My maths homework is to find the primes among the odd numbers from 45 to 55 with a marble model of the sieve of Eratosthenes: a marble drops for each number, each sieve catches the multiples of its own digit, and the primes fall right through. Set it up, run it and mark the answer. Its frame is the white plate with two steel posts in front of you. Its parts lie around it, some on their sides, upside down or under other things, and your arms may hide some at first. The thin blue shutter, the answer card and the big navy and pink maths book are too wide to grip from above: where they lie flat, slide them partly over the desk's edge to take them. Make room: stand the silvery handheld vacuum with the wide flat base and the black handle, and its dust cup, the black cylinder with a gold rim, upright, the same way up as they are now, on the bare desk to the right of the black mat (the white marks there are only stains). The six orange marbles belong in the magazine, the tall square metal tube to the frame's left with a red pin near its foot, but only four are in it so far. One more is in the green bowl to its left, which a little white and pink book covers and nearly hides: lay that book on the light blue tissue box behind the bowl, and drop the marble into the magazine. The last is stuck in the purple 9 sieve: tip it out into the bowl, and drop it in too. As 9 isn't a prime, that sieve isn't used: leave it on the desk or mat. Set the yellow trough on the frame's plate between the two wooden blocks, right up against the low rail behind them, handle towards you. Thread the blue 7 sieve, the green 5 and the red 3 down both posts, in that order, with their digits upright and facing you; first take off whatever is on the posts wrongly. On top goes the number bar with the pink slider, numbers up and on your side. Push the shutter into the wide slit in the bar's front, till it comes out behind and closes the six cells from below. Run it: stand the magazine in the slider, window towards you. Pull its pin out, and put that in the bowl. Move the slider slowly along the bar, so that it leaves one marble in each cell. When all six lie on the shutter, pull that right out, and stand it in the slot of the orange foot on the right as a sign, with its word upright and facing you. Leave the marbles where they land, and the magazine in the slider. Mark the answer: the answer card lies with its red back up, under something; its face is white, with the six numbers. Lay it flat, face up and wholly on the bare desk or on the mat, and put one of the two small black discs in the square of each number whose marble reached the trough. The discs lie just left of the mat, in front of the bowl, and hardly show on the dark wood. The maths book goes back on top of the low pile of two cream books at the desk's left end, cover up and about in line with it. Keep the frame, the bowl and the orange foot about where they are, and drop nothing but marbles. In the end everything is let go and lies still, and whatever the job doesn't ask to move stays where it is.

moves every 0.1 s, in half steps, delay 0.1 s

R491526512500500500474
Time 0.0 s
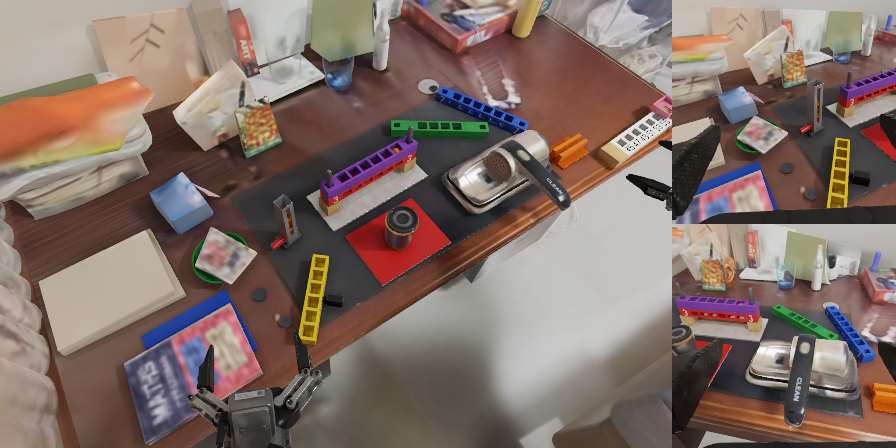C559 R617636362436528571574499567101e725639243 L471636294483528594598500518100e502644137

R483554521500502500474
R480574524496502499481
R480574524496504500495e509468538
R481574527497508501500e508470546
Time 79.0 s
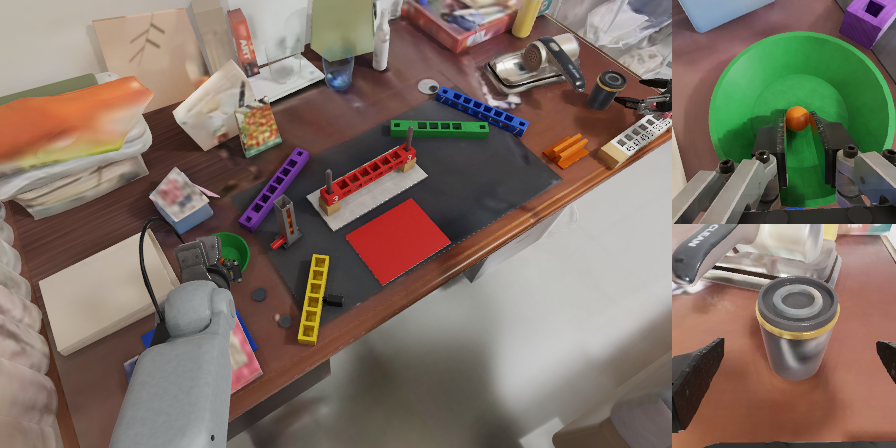C559 R671686456447542573581499559100e699621319 L439697349485577562597500523016e462598221

L521388512
L535388516
L543388517
L559394521e525438501
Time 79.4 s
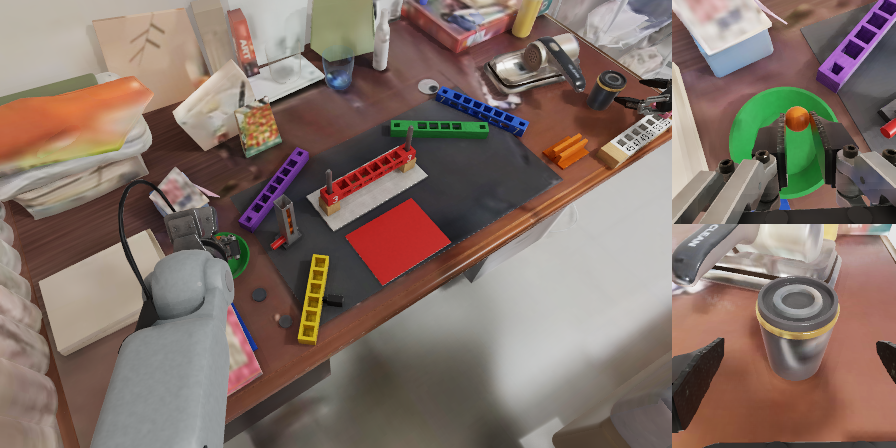C559 R671686456447542573581499559100e699621319 L443677350485577562597500524016e464591216

L570400525e532430510
L567430520
L564454516
L563470516
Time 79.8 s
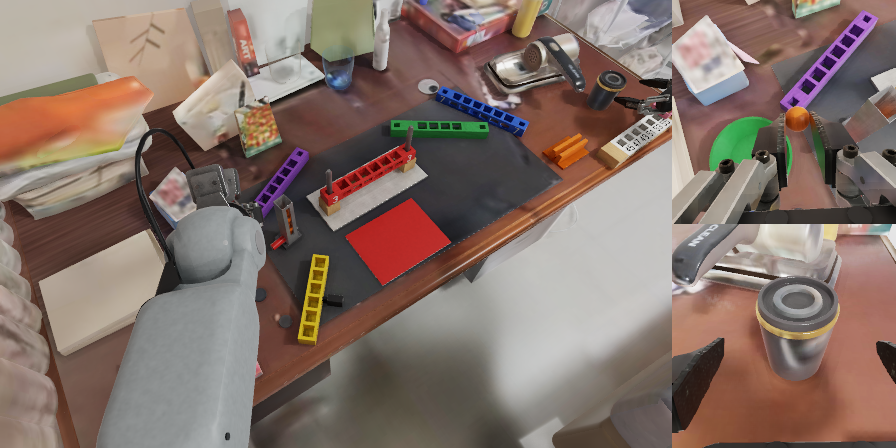C559 R671686456447542573581499559100e699621319 L456660355485577563597500524016e469581218

L544476513e528458517
L537490510e529458520
L530500505
L532504506
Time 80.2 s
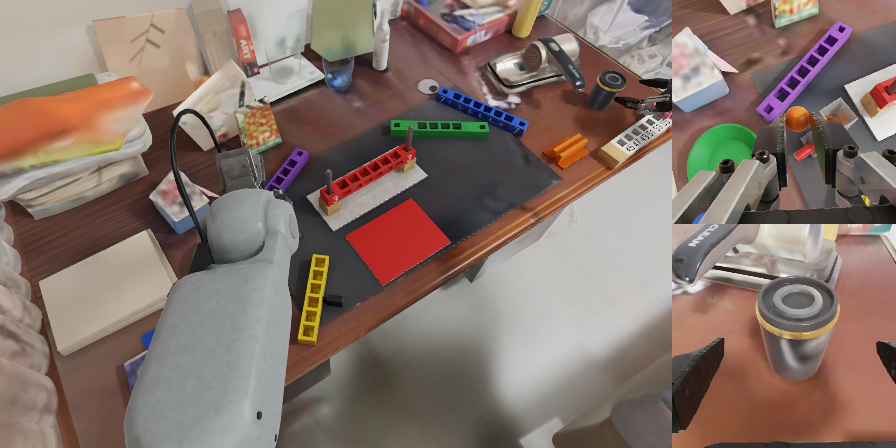C559 R671686456447542573581499559100e699621319 L465656357485576563597499523016e473574221

L528500506
L525500508e520476514
L521500506e522472515
L516500502
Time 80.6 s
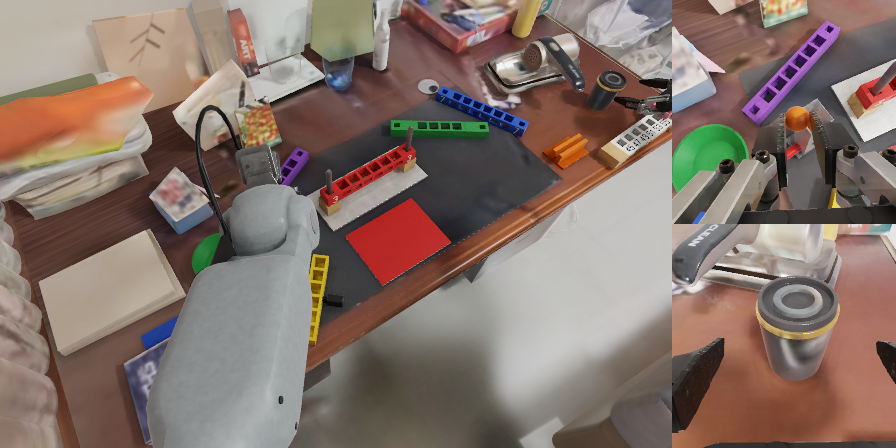C559 R671686456447542573581499559100e699621319 L470657359485576563597499523016e476572223

L514500501
L514502503
L516500504e517482511
L512500502e519480512
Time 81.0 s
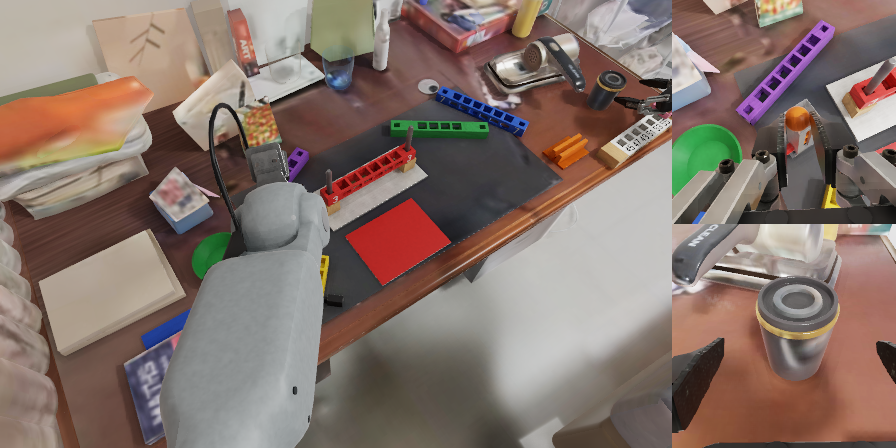C559 R671686456447542573581499559100e699621319 L473657359485577563597500523016e478569225

L504500500
hold
hold
hold
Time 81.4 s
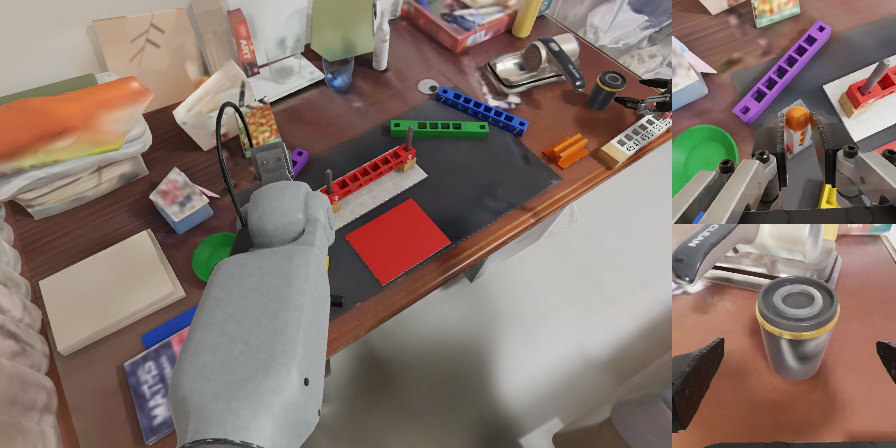C559 R671686456447542573581499559100e699621319 L473657359485577563597500523016e480567226

L499510508
L497520514
L494524515
L496516511
L496512509
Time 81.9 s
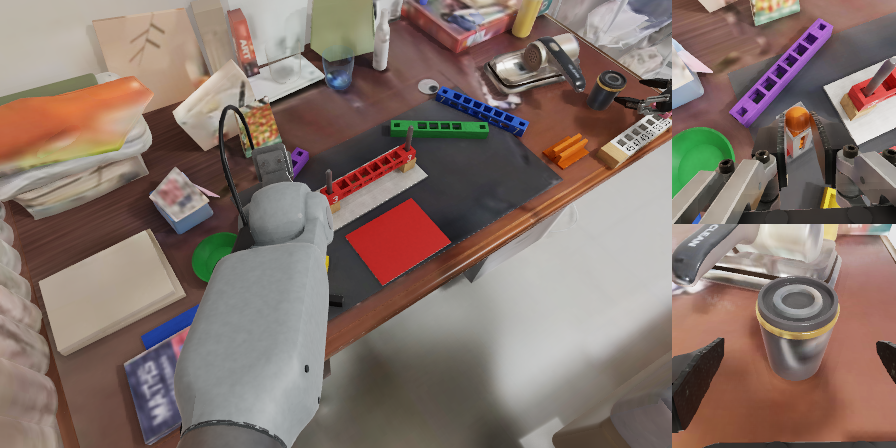C559 R671686456447542573581499559100e699621319 L473660362485577562597500523016e480568229

L499512508e509494514
L500514506e511494515
L497514503
L494514504
